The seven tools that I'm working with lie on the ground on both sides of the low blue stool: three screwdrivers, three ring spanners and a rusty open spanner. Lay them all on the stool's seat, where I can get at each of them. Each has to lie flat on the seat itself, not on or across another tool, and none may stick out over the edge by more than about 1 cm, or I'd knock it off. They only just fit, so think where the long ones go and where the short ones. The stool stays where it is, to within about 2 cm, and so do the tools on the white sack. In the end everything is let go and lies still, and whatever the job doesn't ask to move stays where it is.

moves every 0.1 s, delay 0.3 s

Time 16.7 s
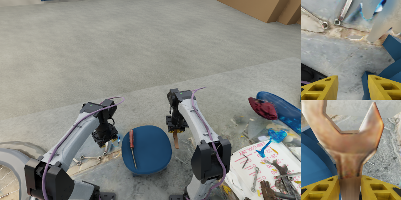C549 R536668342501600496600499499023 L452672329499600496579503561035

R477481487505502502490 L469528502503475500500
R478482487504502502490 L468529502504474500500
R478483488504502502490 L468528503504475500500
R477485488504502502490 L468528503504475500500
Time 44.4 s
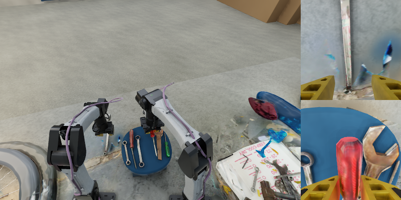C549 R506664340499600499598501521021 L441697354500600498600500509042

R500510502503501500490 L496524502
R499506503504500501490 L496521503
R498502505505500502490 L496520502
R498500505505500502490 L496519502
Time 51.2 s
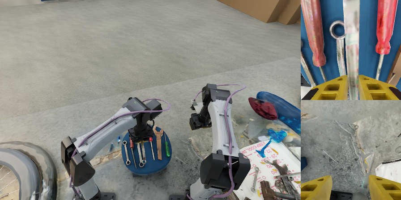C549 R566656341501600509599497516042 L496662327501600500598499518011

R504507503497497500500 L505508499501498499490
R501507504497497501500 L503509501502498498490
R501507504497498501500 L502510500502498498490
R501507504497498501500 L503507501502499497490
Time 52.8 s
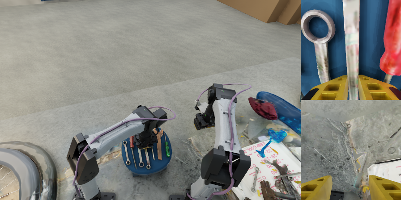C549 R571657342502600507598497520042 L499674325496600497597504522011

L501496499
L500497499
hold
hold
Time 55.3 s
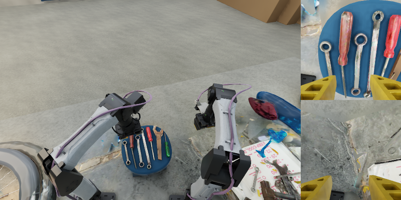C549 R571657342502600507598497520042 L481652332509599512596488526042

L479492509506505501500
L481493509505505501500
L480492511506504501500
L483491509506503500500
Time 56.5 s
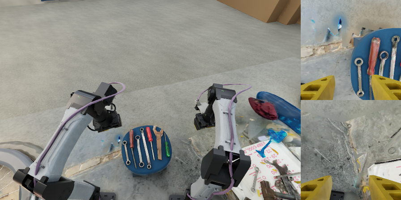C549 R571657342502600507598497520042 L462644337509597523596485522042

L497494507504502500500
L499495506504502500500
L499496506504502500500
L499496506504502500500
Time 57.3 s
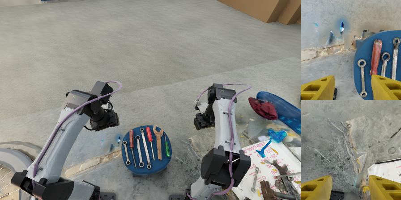C549 R571657342502600507598497520042 L460643337509596525597485521042

L500500504
hold
hold
hold
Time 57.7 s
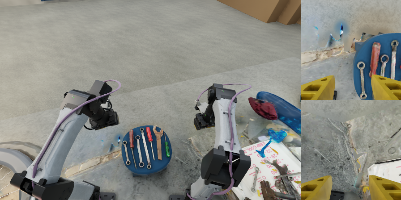C549 R571657342502600507598497520042 L460642339510596528597484520042

hold
hold
hold
hold
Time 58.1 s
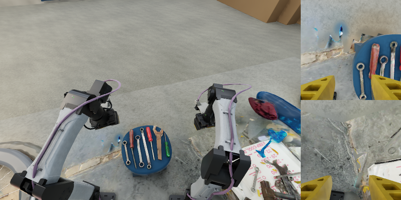C549 R571657342502600507598497520042 L460641339510595528597484520042

hold
hold
hold
hold
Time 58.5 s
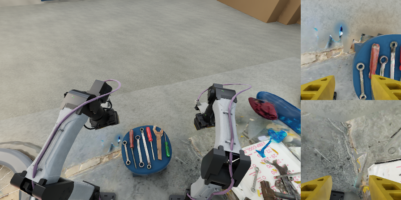C549 R571657342502600507598497520042 L460641339510595528597484520042

hold
hold
hold
hold
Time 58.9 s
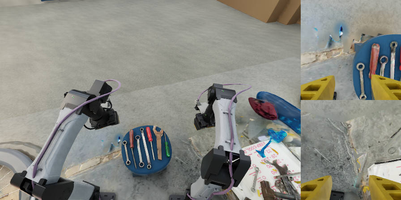C549 R571657342502600507598497520042 L460642339510595528597484520042

hold
hold
hold
hold
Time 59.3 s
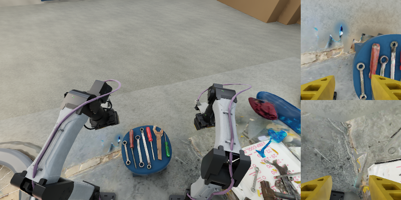C549 R571657342502600507598497520042 L460642339510595528597484520042

done
